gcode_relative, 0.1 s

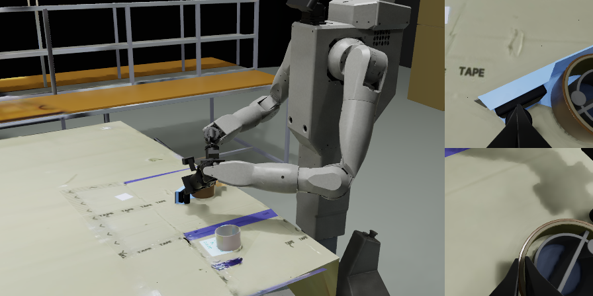R 454 -105 56, 17 68 -71, 97 -25 -1, 6. L 580 -61 65, 22 -76 -61, -96 -27 0, 0. Camera 1029 1651 879, -31 -89 -34, -94 33 0

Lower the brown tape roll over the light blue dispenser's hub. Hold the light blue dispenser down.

T1 G91 G1 X0.6 Y-0.6 Z0.6 A0.0 B-0.5 C0.3 S18.1
